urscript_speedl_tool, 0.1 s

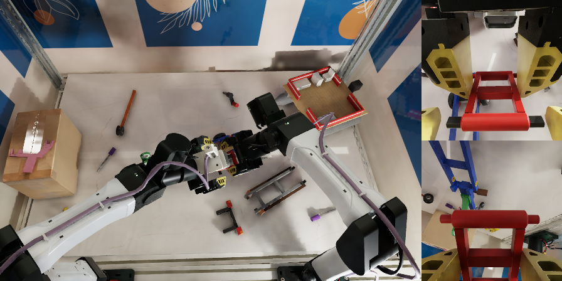R 47 712 327, -62 78 1, 32 26 -91, 45. L 18 696 313, 72 55 42, 32 27 -91, 84. Camera 905, 0 88 48, 100 0 0

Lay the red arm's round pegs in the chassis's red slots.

speedl(in_tool([0.000, 0.000, 0.000, 0.00, 0.00, 0.00]), a=5) # right
rq_move(255) # right
speedl(in_tool([0.000, 0.000, 0.000, 0.00, 0.00, 0.00]), a=5) # left
rq_move(33) # left
